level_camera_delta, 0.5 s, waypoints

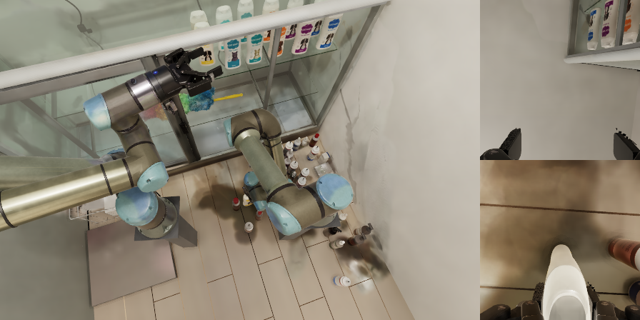R 61 1470 427, 0 100 0, 33 0 -94, 40. L -71 474 502, 83 0 56, -56 9 82, 87. Camera 1642, 0 91 41, 100 0 0

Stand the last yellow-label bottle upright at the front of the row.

R491323503500527486460 L500500500500500500501
